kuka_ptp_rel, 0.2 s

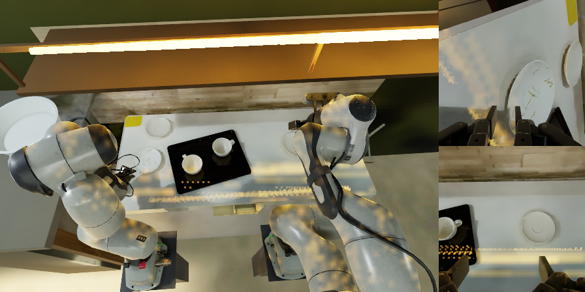R joints -6 -64 -7 -161 -1 125 -10, 350 -367 404, 48 1 -88, -1 -100 -2, 88. L joints -18 9 47 -163 -111 134 71, 366 410 48, 63 -32 -70, 63 -32 71, 26. Camera -172 -8 1152, 52 -3 -85, -6 -100 0

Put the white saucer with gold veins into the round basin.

L: PTP_REL {A1 -0.04, A2 -0.16, A3 -0.16, A4 -0.17, A5 -0.25, A6 0.14, A7 0.14}
L: GRIP(26.4)
